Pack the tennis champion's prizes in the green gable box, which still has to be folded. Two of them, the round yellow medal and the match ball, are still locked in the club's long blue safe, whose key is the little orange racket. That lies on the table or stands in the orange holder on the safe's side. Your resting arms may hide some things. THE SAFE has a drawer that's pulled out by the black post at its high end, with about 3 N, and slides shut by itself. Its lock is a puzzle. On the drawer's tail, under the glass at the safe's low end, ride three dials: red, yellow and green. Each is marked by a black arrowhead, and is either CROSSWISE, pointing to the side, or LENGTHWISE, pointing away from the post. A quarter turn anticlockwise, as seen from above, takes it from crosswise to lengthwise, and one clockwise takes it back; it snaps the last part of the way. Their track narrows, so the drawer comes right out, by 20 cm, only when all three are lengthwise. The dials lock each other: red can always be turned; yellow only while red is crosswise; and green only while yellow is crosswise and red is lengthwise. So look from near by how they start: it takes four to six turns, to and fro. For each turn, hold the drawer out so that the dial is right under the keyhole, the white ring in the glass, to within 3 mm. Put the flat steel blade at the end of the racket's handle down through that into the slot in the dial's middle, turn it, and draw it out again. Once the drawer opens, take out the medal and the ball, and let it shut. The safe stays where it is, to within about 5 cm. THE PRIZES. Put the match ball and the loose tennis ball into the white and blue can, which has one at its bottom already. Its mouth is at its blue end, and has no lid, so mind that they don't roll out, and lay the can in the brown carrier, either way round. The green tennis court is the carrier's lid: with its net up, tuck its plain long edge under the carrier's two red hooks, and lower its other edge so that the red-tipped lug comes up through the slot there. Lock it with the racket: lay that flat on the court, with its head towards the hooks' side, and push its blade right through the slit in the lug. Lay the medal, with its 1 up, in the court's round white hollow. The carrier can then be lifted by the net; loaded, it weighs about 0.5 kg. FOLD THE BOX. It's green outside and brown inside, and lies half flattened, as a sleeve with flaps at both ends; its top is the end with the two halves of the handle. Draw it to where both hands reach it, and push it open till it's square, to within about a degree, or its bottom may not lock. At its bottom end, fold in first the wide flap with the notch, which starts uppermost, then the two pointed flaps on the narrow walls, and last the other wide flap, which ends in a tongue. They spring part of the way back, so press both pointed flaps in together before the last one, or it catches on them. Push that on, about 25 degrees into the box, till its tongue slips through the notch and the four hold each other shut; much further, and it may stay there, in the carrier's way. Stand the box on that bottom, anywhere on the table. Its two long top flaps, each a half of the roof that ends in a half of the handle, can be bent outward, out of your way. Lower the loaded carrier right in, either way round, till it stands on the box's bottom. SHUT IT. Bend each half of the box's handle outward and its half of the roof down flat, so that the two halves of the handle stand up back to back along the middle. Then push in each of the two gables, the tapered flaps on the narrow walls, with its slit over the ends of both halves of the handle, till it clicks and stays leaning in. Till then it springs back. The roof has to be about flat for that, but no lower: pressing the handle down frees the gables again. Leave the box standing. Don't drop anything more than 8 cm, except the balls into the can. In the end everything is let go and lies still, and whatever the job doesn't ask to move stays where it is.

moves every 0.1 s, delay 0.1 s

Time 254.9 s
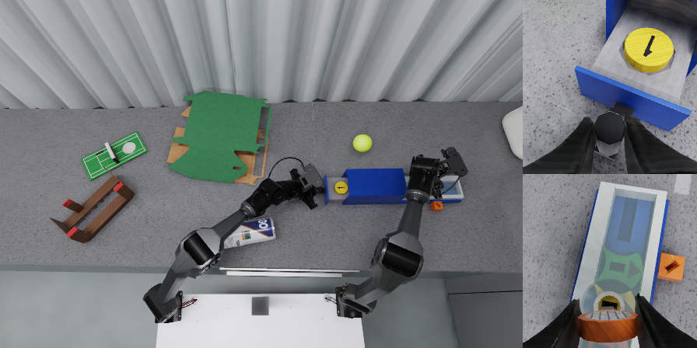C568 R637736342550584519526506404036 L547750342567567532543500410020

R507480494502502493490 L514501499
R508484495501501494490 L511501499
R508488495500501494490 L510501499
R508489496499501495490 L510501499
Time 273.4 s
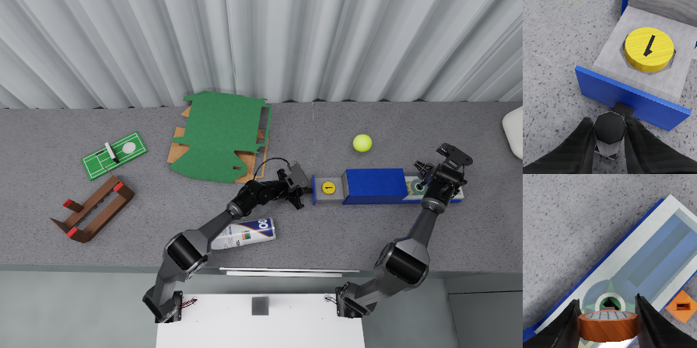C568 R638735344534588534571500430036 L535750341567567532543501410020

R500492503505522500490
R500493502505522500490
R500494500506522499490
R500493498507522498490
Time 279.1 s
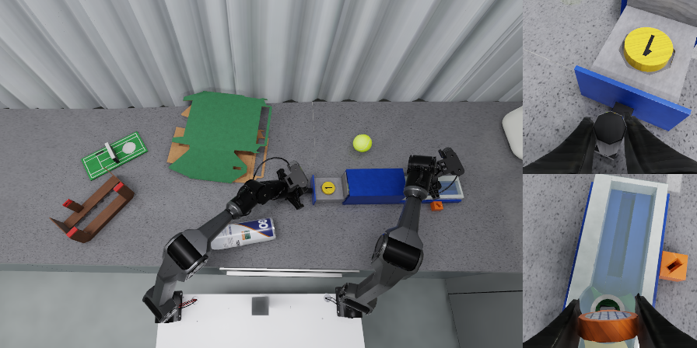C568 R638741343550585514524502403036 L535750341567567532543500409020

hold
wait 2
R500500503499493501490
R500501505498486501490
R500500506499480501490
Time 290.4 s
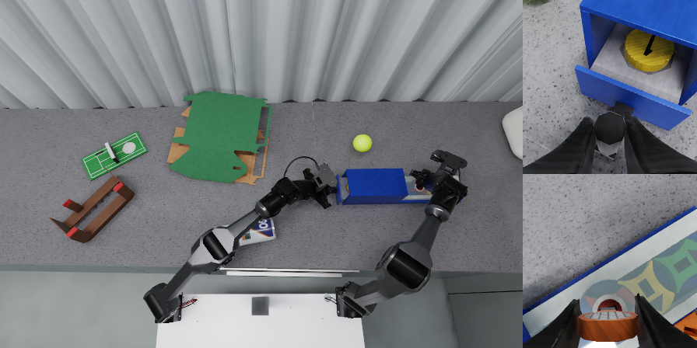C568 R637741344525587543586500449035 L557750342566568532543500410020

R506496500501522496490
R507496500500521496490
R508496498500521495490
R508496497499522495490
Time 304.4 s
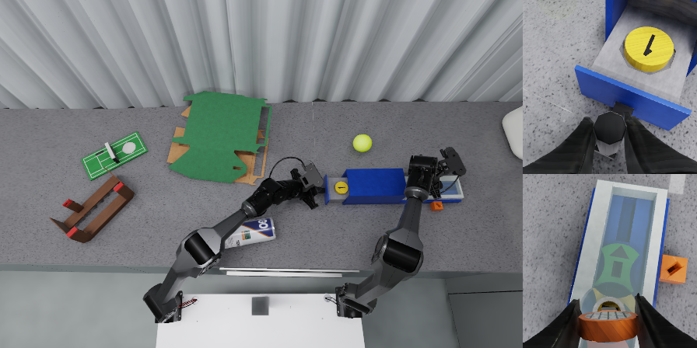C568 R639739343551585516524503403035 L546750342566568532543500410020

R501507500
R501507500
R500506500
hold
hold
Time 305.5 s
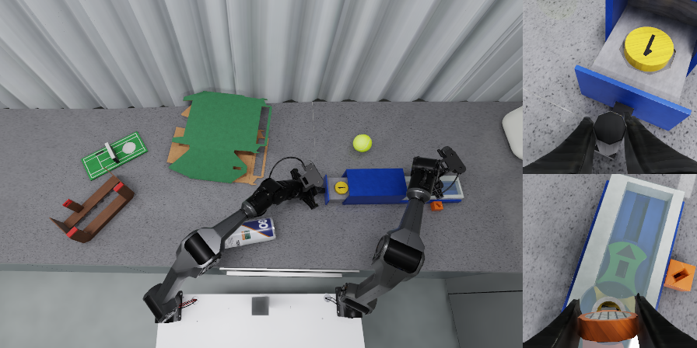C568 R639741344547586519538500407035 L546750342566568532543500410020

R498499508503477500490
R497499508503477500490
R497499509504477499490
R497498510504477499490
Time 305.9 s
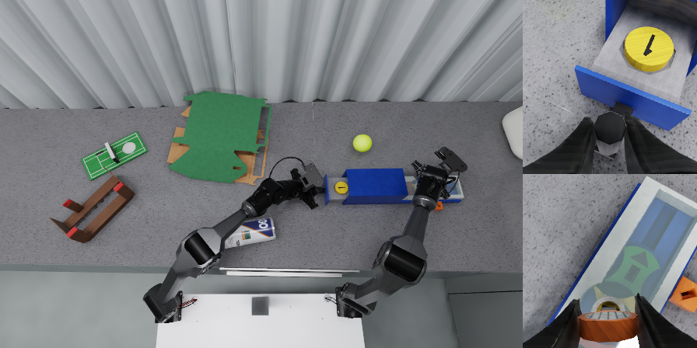C568 R638741344540586530560500420035 L546750342566568532543500410020

R497497511505477500490
R496497511505478500490
R496497511506478500490
R495496511506478500490
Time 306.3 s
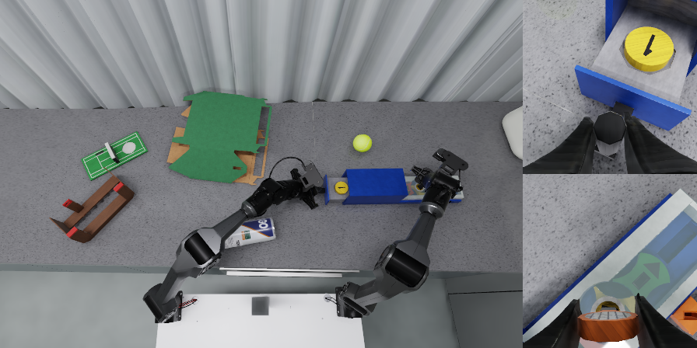C568 R638741344531586540578501438035 L546750342566568532543500410020

R495496512506478500490
R495496512506478501490
R494495512506478502490
R493495512506478502490
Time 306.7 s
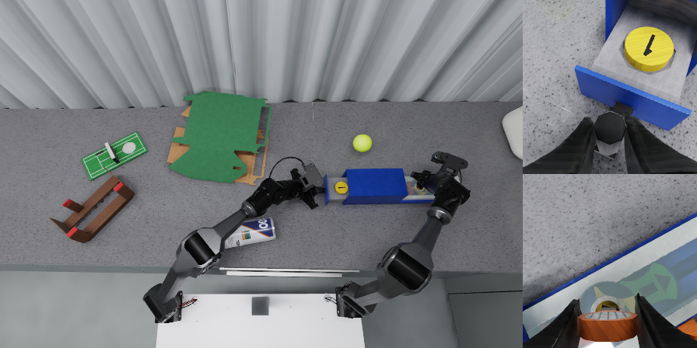C568 R638741344520586547591501460035 L546750342566568532543500410020

R492494512506478503490
R491481511506485503490
R491469511506491504490
R491470511507504504490 L510500500
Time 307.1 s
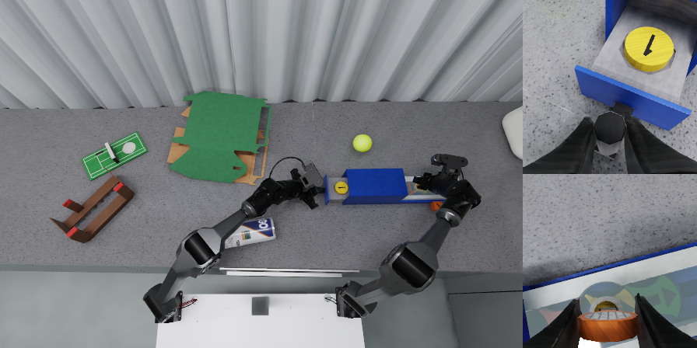C568 R638740344510586550598500480035 L546750342566568532543500410020

R492475511507513504490 L521499500
R492484510506518505490 L527498499
R493485510506517504490 L525498499
R493484510507515503490 L521499499
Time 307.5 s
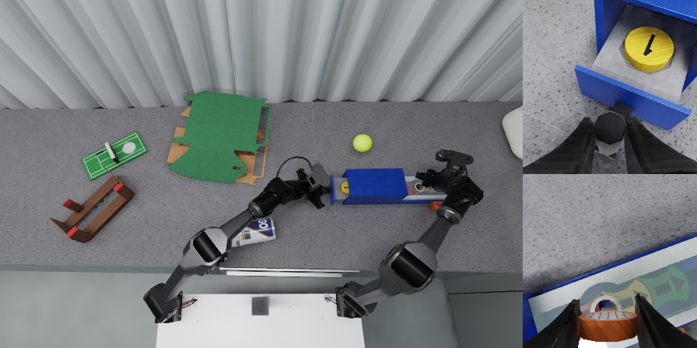C568 R638736344515587548595501468035 L552750342566568532543500410020

R494486510507517502490 L513499500
R495487509507519502490 L506499500
R496489508506521502490
R495492507505522502490
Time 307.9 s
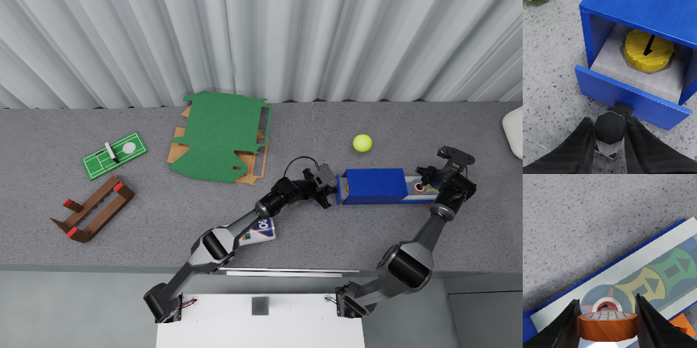C568 R638735344524586544587501450035 L557750342566568532543500410020

R495493506505522502490
R496493505505523501490
R496493504504523501490
R497494503503523501490
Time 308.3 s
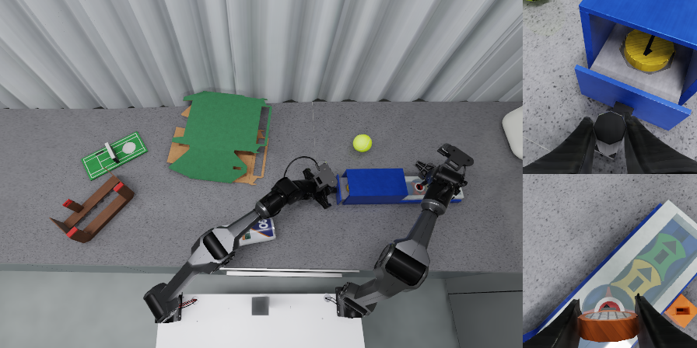C568 R638734344535586536571500430035 L557750342566568532543500410020

R498495502503522501490
R498497501503523501490
R497497499504522500490
R497497496506522499490
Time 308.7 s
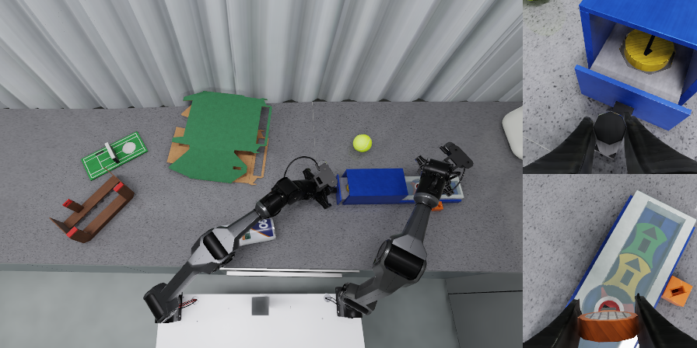C568 R639734344544586526551500414035 L557750342566568532543500410020

R497496498505515499490
R497497496506515499490
R496498494506517499490
R496499495505513499490
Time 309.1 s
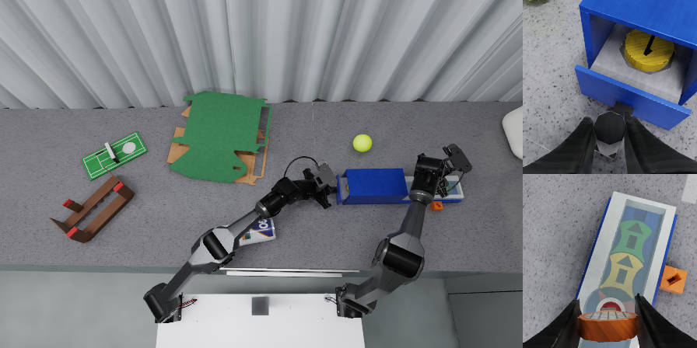C568 R639734343550584521532505406035 L557750342566568532543500410020

R497497496503507499490
R497496498
R497495498
R497495498
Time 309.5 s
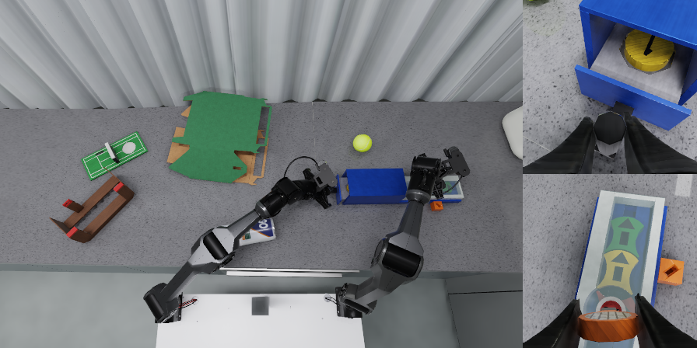C568 R638734342552583519524507403035 L557750342566568532543500410020

R497495499
R498496499
R498496499
R498496499
R498496499
R497496499
R498496499
R498497499
R498498499
R499498499
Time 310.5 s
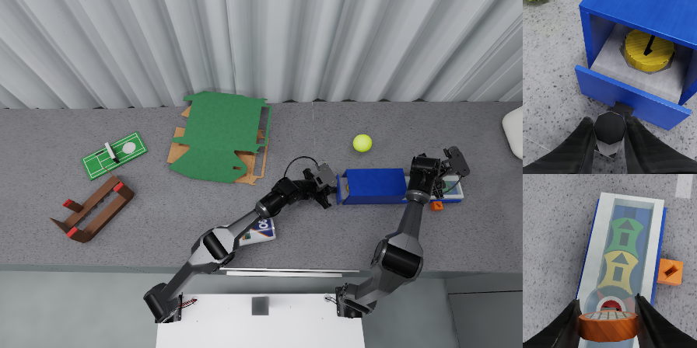C568 R638733342552583520524508403035 L557750342566568532543500410020

R499499499
R499499499
R499499499
R499499499
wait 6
R500506500498500500490
R500512500496501501490
R500512500496501501490
R501513501496500501490
R502514502496500501490
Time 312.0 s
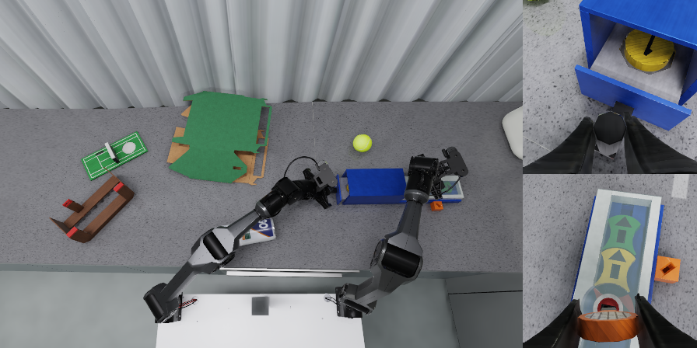C568 R638735342553583518524506403035 L557750342566568532543500410020

R502514502497500502490
R502515503497500502490
R502514503497500502490
R502515503497500502490
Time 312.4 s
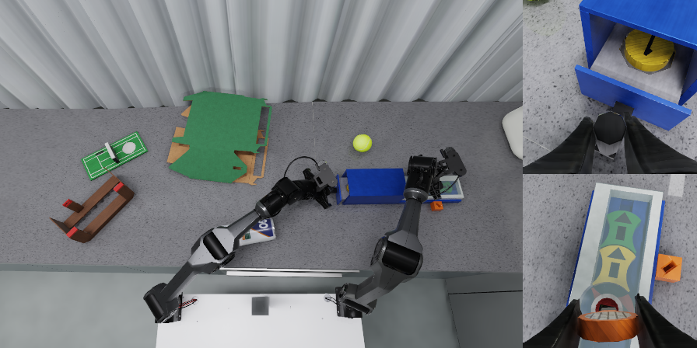C568 R638738342552584516524503403035 L557750342566568532543500410020

R501512503
R501509502
R501508501
R501508501
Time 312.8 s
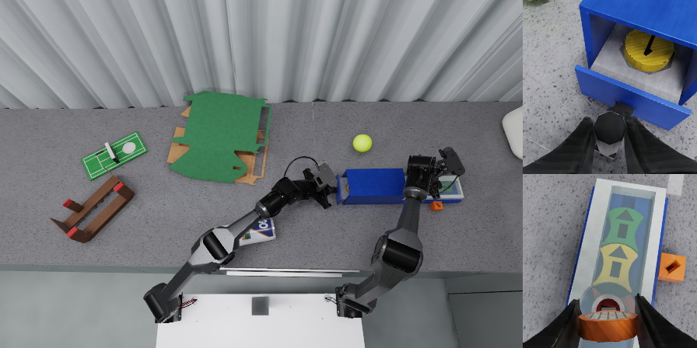C568 R638739343552584515524503403035 L557750342566568532543500410020

R501508501
R501508501
R501507501
R501506501
R501502500
hold
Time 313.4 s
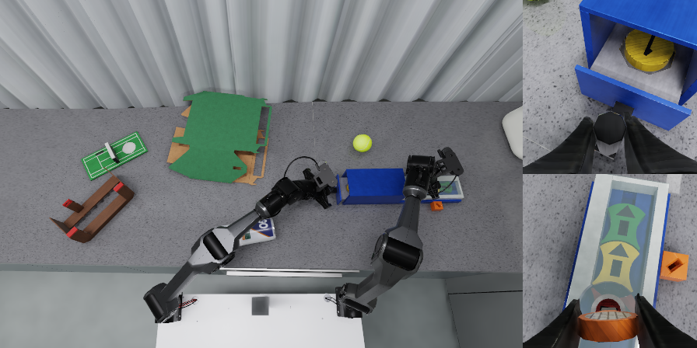C568 R638741343551585514524501403035 L557750342566568532543500410020

hold
R500500502499493500490
R500501504498486501490
R500500506499480500490
R500500506501477500490
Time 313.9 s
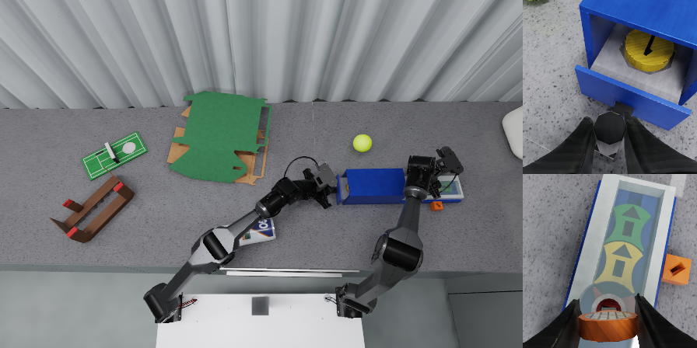C568 R638741343550585516532499405035 L557750342566568532543500410020

R499500507502476500490
R499499508503476500490
R499499509503477500490
R498498510504477500490
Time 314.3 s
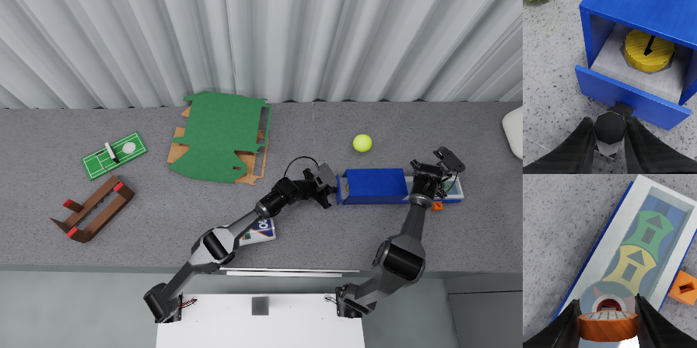C568 R638741344543586527555499416035 L557750342566568532543500410020

R498497510505477500490
R498497511506477500490
R498496511506478500490
R497496512506478500490
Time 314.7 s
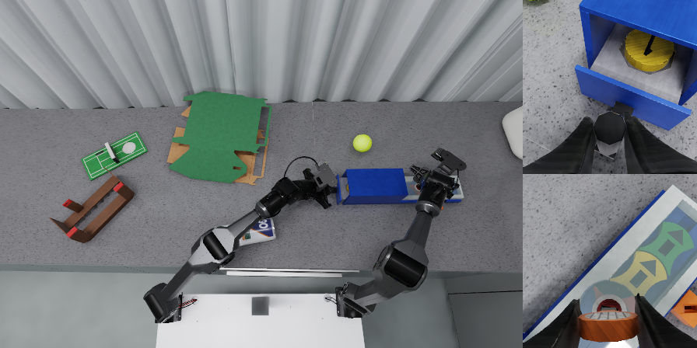C568 R638741344535586538574499433035 L557750342566568532543500410020

R497496512506478500490
R496495512507478501490
R496495512507478501490
R496494512507479502490
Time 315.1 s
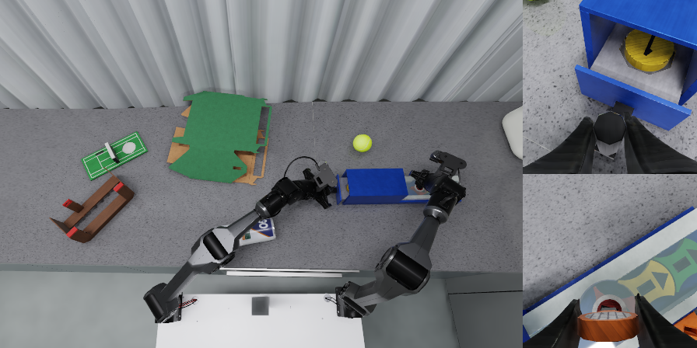C568 R637741344524586545589499454035 L557750342566568532543500410020

R494494512507479502490
R493494513507478503490
R493481512507485503490
R493468512507492504490
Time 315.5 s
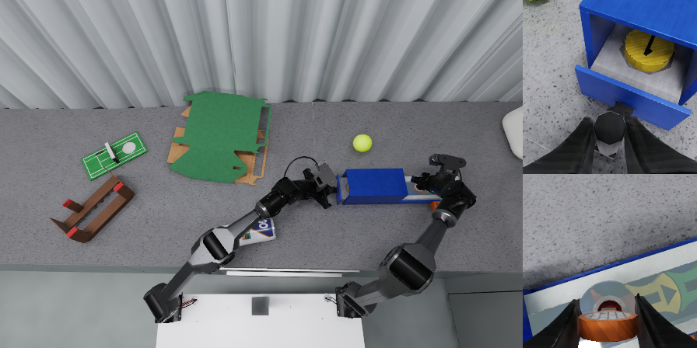C568 R637741344512586550597499478035 L557750342566568532543500410020

R498465507507502504490 L485501500
R503467503508508504490 L470501501
R505475501508510504490 L467502501
R509482497507513504490 L464502501
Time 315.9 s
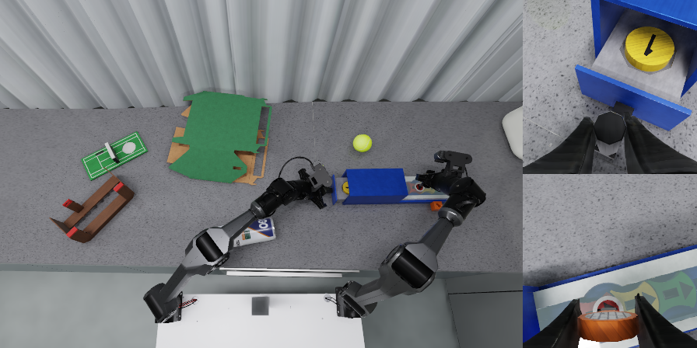C568 R638735344511586550598500478035 L551750342566568532543500410020

R511485495507515503490 L460502501
R510486496508514502490 L464503501
R512488496508515501490 L463503500
R514490495508516501490 L460503501
